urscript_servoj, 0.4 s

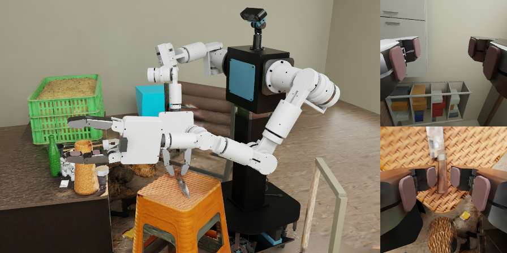R joints -6 108 16 -45 75 83 -11, 489 121 146, 10 24 -97, 93 -36 1, 34. L joints -120 -94 98 -87 7 20 -101, 968 402 498, 98 -11 13, -13 6 99, 101. Torso joints 24. Base. Camera 1109 1505 926, -42 -84 -34, -90 44 0
servoj([-0.1121, 1.8766, 0.2828, -0.7789, 1.3052, 1.4554, -0.1948]) # right
rq_move(169) # right
servoj([-2.0983, -1.6372, 1.7106, -1.5229, 0.1169, 0.3451, -1.7657]) # left
rq_move(2) # left
set_torso([0.024])
set_base([0.000, 0.000, 0.0000])

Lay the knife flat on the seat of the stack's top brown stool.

servoj([-0.1190, 1.8767, 0.3031, -0.7809, 1.2879, 1.4670, -0.1966]) # right
rq_move(137) # right
set_base([0.000, 0.000, -0.0006])
